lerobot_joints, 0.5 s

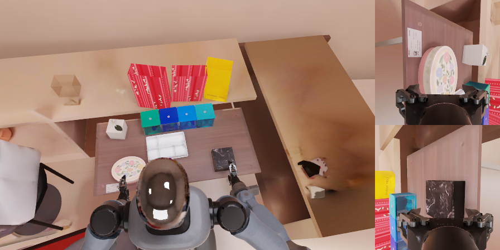R joints -124 40 41 128 134 18 10, 304 -323 107, 77 8 -64, -63 -7 -77, 100. L joints 127 -65 -30 -136 -111 -23 -13, 239 273 105, 76 8 -64, 64 6 77, 99. Camera -105 -47 1399, 48 -3 -88, -4 -100 1
{"right_j1.pos": -123.9, "right_j2.pos": 39.6, "right_j3.pos": 40.8, "right_j4.pos": 128.2, "right_j5.pos": 133.8, "right_j6.pos": 17.5, "right_j7.pos": 9.6, "right_grip.pos": 97, "left_j1.pos": 127.0, "left_j2.pos": -65.1, "left_j3.pos": -30.4, "left_j4.pos": -135.7, "left_j5.pos": -111.1, "left_j6.pos": -22.9, "left_j7.pos": -13.4, "left_grip.pos": 96}

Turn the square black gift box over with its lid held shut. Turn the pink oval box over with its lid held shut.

{"right_j1.pos": -124.0, "right_j2.pos": 39.6, "right_j3.pos": 40.8, "right_j4.pos": 128.0, "right_j5.pos": 133.8, "right_j6.pos": 17.5, "right_j7.pos": 9.8, "right_grip.pos": 97, "left_j1.pos": 127.0, "left_j2.pos": -65.1, "left_j3.pos": -30.4, "left_j4.pos": -135.7, "left_j5.pos": -111.1, "left_j6.pos": -22.9, "left_j7.pos": -13.5, "left_grip.pos": 97}
